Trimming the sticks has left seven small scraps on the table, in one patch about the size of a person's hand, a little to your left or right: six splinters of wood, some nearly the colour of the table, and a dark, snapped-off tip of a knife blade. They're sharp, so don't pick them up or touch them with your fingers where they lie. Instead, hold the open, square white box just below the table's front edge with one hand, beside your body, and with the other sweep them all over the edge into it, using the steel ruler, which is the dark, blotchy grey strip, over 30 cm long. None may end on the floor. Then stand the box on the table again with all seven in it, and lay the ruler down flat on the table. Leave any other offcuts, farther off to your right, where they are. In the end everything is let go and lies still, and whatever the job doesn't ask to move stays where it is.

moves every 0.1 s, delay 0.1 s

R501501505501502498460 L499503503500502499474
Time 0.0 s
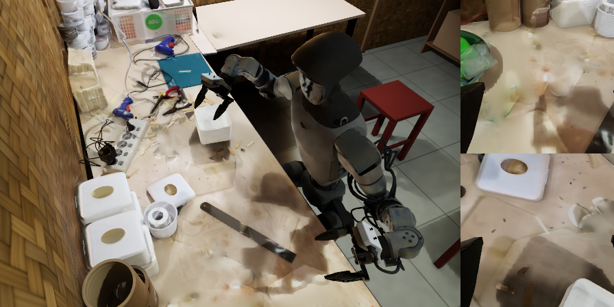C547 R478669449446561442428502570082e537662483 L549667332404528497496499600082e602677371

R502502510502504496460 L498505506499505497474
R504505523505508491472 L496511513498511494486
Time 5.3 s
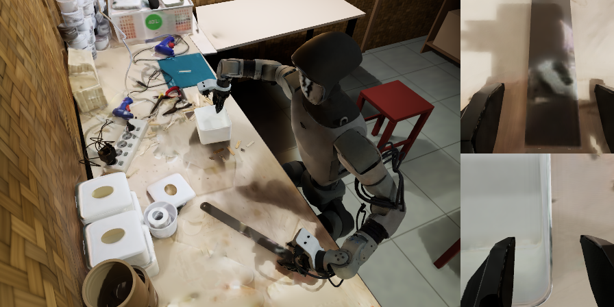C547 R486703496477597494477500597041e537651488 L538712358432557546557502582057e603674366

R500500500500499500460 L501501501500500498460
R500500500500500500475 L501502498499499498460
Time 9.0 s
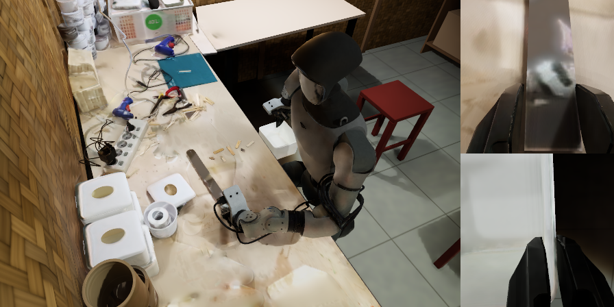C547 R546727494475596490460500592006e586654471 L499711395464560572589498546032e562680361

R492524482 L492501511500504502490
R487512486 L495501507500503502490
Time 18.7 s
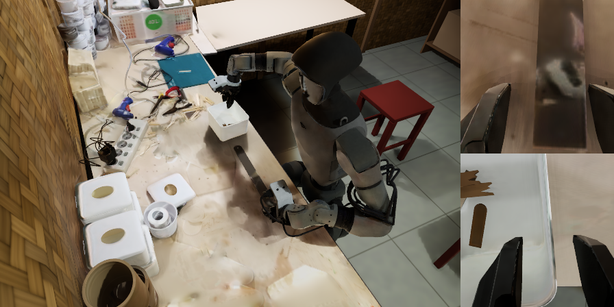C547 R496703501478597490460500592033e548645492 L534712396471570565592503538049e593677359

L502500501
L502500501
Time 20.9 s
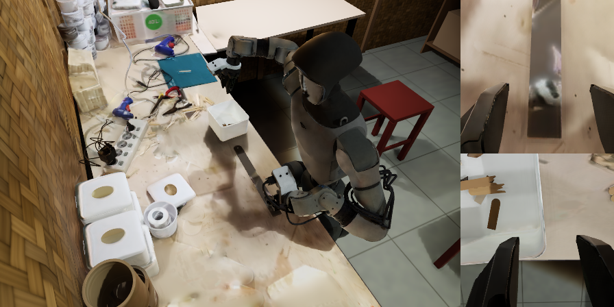C547 R495685501477597490460500592035e548636493 L535698396474570566593500537051e589677355

hold
hold
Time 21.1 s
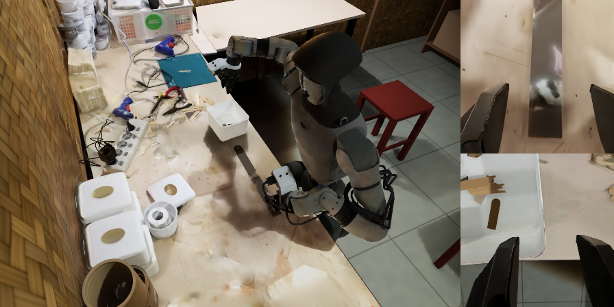C547 R495685501477597490460500592035e548636493 L535698396474570566593500537051e589677355

hold
hold
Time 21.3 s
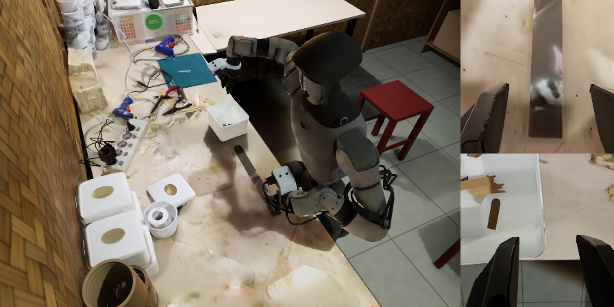C547 R495685501477597490460500592035e548636493 L535698396474570566593500537051e589677355

hold
hold
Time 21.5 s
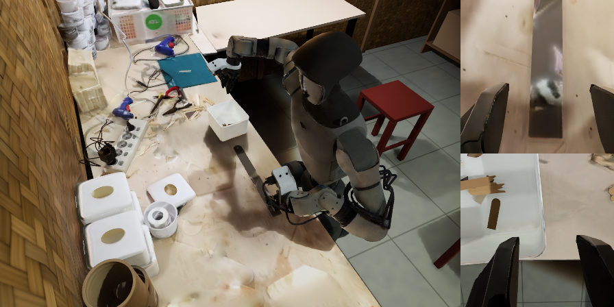C547 R495685501477597490460500592035e548636493 L535698396474570566593500537051e589677355

hold
hold
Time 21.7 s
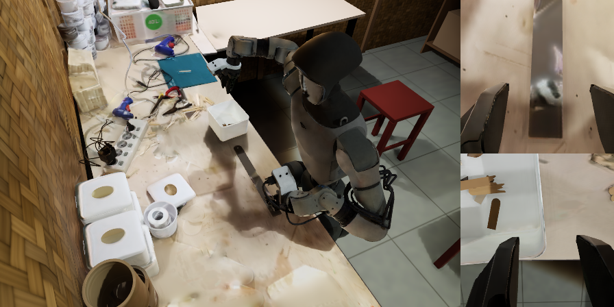C547 R495685501477597490460500592035e548636493 L535698396474570566593500537051e589677355

hold
hold
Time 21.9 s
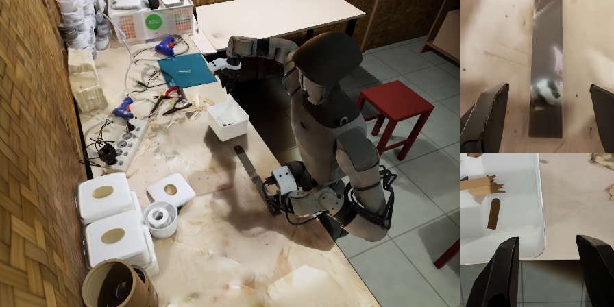C547 R495685501477597490460500592035e548636493 L535698396474570566593500537051e589677355

hold
hold
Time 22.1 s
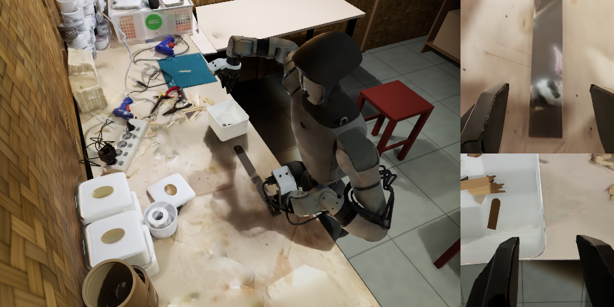C547 R495685501477597490460500592035e548636493 L535698396474570566593500537051e589677355

done
